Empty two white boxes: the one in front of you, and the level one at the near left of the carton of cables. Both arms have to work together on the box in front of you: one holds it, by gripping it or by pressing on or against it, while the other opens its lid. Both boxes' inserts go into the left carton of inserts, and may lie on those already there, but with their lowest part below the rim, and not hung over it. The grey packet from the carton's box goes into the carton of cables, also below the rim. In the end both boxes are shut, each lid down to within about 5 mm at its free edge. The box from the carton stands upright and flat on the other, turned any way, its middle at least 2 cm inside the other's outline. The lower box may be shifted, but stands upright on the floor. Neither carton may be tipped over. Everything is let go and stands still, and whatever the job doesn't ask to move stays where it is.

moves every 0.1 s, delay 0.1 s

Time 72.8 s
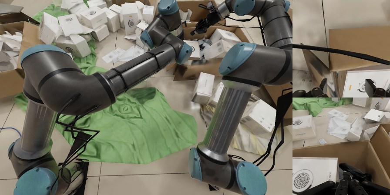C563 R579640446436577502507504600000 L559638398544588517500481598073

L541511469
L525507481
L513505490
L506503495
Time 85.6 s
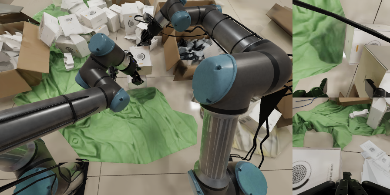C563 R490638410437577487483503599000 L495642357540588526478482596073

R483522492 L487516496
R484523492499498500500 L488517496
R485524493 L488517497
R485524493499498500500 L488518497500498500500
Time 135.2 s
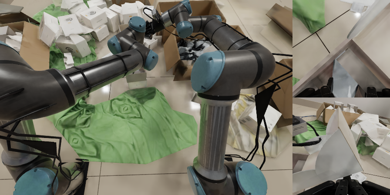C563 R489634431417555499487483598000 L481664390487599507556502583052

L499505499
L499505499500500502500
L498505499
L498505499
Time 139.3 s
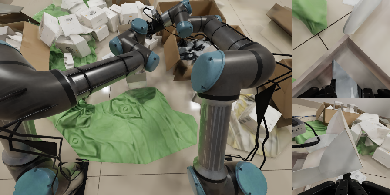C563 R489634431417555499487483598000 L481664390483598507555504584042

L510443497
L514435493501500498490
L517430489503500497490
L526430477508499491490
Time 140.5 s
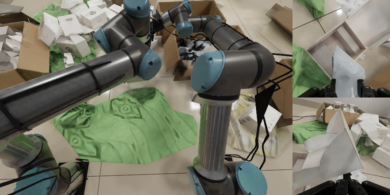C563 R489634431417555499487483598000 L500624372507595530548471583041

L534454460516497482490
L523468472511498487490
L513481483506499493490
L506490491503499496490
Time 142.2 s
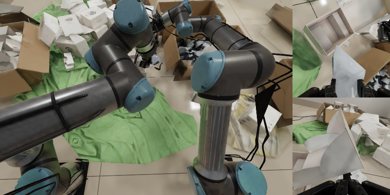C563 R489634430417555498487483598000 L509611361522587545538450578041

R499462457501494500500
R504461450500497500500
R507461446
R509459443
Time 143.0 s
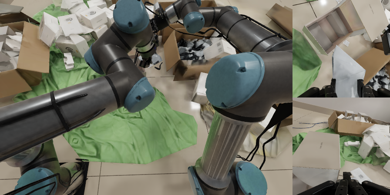C563 R491616407417555494482483597000 L509611361522587545538450578041

R542453473501501500500
R557452477
R567452479500502500500
R572452480
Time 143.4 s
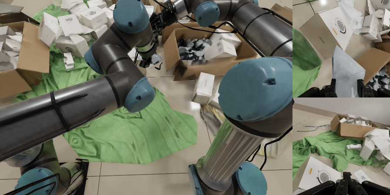C563 R499605400417555494482483597000 L509611361522587545538450578041

R575452481500503500500
R576452481
R558462486
R558462486
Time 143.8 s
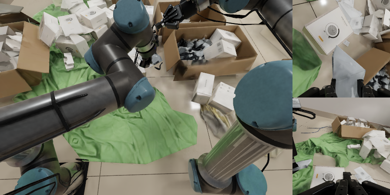C563 R517594396417555496484483597000 L509611361522587545538450578041

R559461486500502500500
R565457485
R571454484500503500500
R574452483
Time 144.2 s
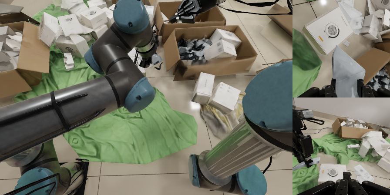C563 R532585393417555497485483597000 L509611361522587545538450578041

R576451482501503500500
R558462486
R558462485
R559462485500502500500
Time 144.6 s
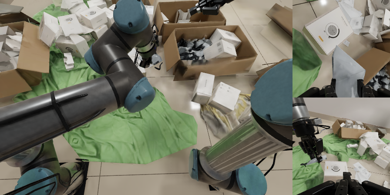C563 R549574389417555499488483598000 L509611361522587545538450578041

R566458484
R571455483500503500500
R575454483
R576453482
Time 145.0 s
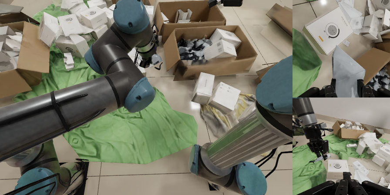C563 R564564386417555501489483598000 L509611361522587545538450578041

R576452482500503500500
R558464486
R540475490
R522486494
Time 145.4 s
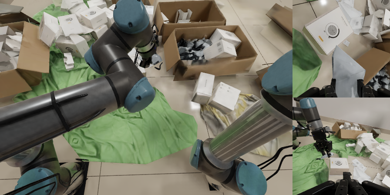C563 R581553382417555502491483598000 L509611361522587545538450578041

R511493497
R505497499
R503499500
hold
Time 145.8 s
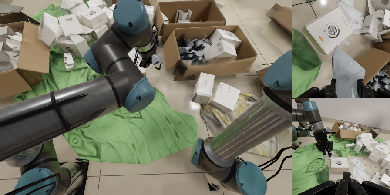C563 R585551381417555503492483598000 L509611361522587545538450578041

hold
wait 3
L504499503
L515498511501501500490
L532496525502502500490
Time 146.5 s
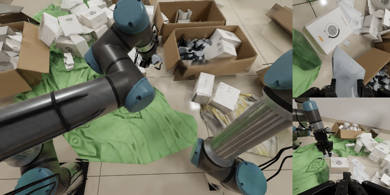C563 R585551381417555503492483598000 L510611361522587545538450578041

L552496541504504500490
L572497558506505500490
L588502572507507500490
L601511584508507500490
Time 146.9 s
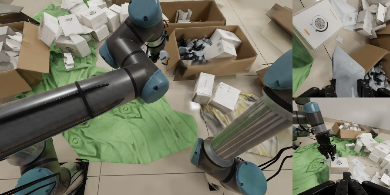C563 R585551381417555503492483598000 L521610370523585546540448576041

L580511567506506500490
L583520572507506501490
L584530574508507501490
L589541581509507501490
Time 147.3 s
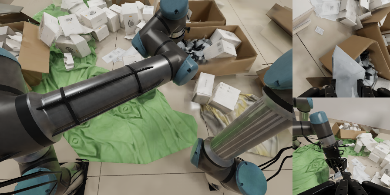C563 R585551381417555503492483598000 L542612387526583550544444570041

L570536564507506501490
L567543564507506501490
L562549560507506501490
L559554559507506501490
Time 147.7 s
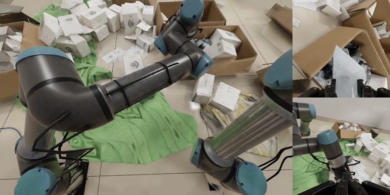C563 R585551381417555503492483598000 L559620403528580553548440564041

L553556555507505501490
L542551546506504501490
L530541534505503500490
L518527522503502500490
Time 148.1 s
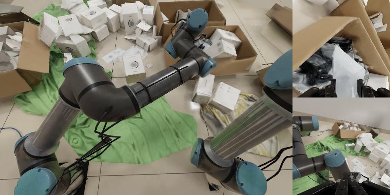C563 R585551381417555503492483598000 L574634417530577557552437558041

L510517513
L504509507
L502505504
L500502502
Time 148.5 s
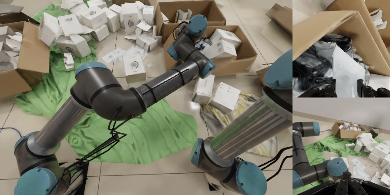C563 R585551381417555503492483598000 L578639421531576558552436556041

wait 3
L501507502
L501512504
L502518505
L503521506
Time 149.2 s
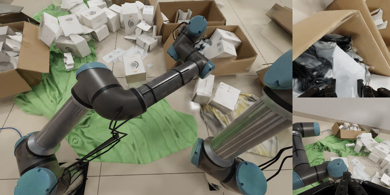C563 R585551381417555503492483598000 L578640422531576558552436556041

L503523506
L504524506
L503524506
L503523506
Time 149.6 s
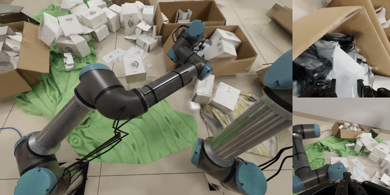C563 R585551381417555503492483598000 L579646423531576558552436556041

L503523506
L503523506
L504523506
L504524507
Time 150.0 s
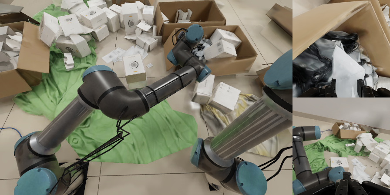C563 R585551381417555503492483598000 L579651425531576558552436556041

L504524507
L503524507
L503524506
L503523506
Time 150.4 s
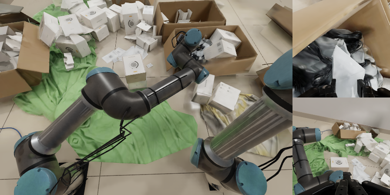C563 R585551381417555503492483598000 L580657426531576558552436556041

L502517504500500500515
L502511503500500500515
L501506502500500500515
L501502501500500500515
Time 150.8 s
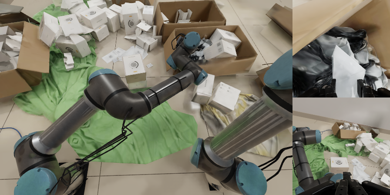C563 R585551381417555503492483598000 L581661427531576558552436556041

L500500501500500500508
L500499501
L497490495
L494482490
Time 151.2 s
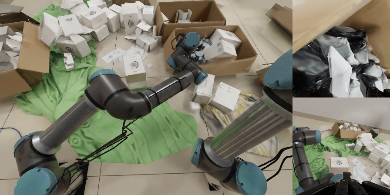C563 R585551381417555503492483598000 L581661427531576558552436556056

L491472484
L490461480
L490449479
L490439479
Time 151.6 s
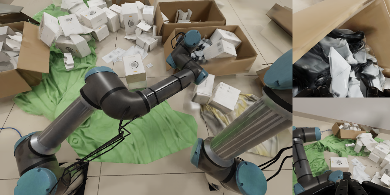C563 R585551381417555503492483598000 L579656425531576558553436556056

L490429480
L490422481
L491418482
L491415482
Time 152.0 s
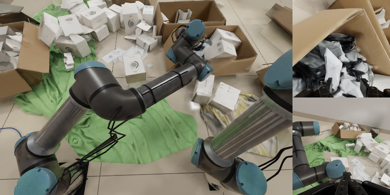C563 R585551381417555503492483598000 L577641420531576558552436556056

L493434486
L495452491
L497471494
L499484497
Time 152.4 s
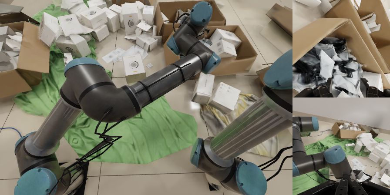C563 R585551381417555503492483598000 L575625417531576558553436556056

L500491498
L500494499
L500495499
L500496499
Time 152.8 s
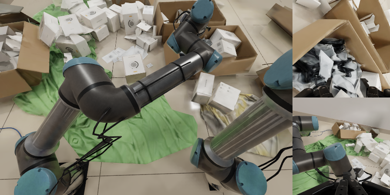C563 R585551381417555503492483598000 L575623416531576558553436556056

L500496499
L500496499
L500497499
L500498500
hold
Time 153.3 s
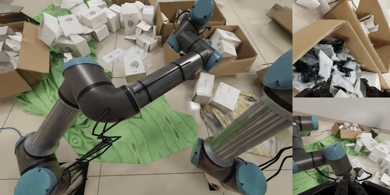C563 R585551381417555503492483598000 L575622416531576558552436556056

hold
hold
hold
hold
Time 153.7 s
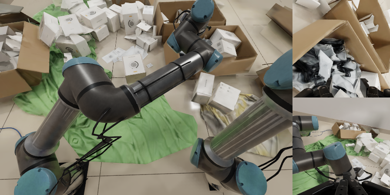C563 R585551381417555503492483598000 L575622416531576558552436556056

hold
hold
hold
hold
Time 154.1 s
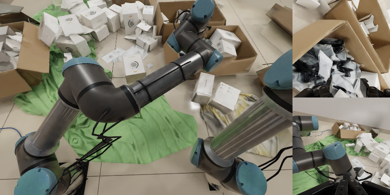C563 R585551381417555503492483598000 L575622416531576558552436556056

hold
hold
hold
hold
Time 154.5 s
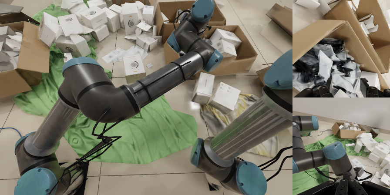C563 R585551381417555503492483598000 L575622416531576558552436556056

done
